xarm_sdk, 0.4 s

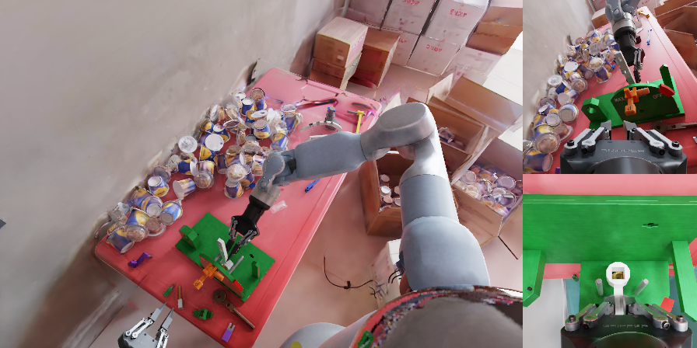R 413 -146 85, 1 88 -47, -100 2 0, 12. L 411 49 198, 29 -81 -51, -90 -6 -43, 19. Camera 149 61 906, 34 -50 -80, -82 -57 0
right.set_servo_cartesian([412.5, -146.3, 85.1, 179.7, 62.1, -91.3])
right.set_gripper_position(102)
left.set_servo_cartesian([411.3, 48.8, 197.5, -139.8, -48.4, -118.6])
left.set_gripper_position(152)

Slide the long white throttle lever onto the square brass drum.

right.set_servo_cartesian([412.6, -146.2, 82.2, 179.4, 61.9, -91.6])
right.set_gripper_position(0)
left.set_servo_cartesian([411.3, 48.8, 197.5, -139.9, -48.5, -118.5])
left.set_gripper_position(157)
